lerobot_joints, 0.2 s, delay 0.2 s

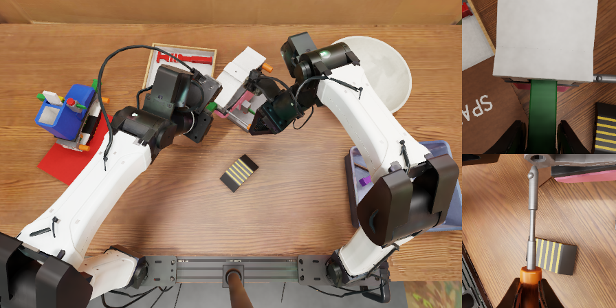R joints 18 108 95 -75 -36 -27, 315 -40 188, -15 56 -81, 68 -54 -50, 13. L joints -22 85 65 -35 8 10, 349 78 186, 47 -36 -81, -58 -81 2, 19. Camera 55 23 816, 30 -1 -95, 0 -100 1
{"right_j1.pos": 18.5, "right_j2.pos": 108.5, "right_j3.pos": 95.1, "right_j4.pos": -75.2, "right_j5.pos": -36.0, "right_j6.pos": -26.8, "right_grip.pos": 13, "left_j1.pos": -22.1, "left_j2.pos": 84.9, "left_j3.pos": 64.9, "left_j4.pos": -35.0, "left_j5.pos": 8.2, "left_j6.pos": 9.9, "left_grip.pos": 20}

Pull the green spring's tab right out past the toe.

{"right_j1.pos": 18.6, "right_j2.pos": 108.4, "right_j3.pos": 95.1, "right_j4.pos": -74.3, "right_j5.pos": -35.8, "right_j6.pos": -26.0, "right_grip.pos": 0, "left_j1.pos": -21.9, "left_j2.pos": 84.8, "left_j3.pos": 64.2, "left_j4.pos": -36.1, "left_j5.pos": 7.7, "left_j6.pos": 9.9, "left_grip.pos": 0}
